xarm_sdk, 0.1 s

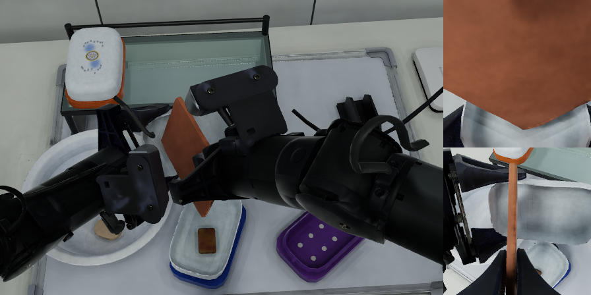R 279 14 250, 50 46 -73, 47 -86 -22, 6. L 341 66 191, 69 -61 -40, -58 -12 -80, 77. Camera 2 7 729, 52 -2 -85, -5 -100 -1
right.set_servo_cartesian([278.5, 14.2, 250.3, -163.4, -40.0, 17.8])
right.set_gripper_position(48)
left.set_servo_cartesian([341.5, 66.4, 190.9, -116.5, -26.0, -119.2])
left.set_gripper_position(651)

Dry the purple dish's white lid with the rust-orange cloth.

right.set_servo_cartesian([282.0, 5.9, 251.2, -164.2, -40.3, 17.3])
right.set_gripper_position(0)
left.set_servo_cartesian([340.6, 64.5, 191.8, -116.0, -26.0, -119.8])
left.set_gripper_position(557)
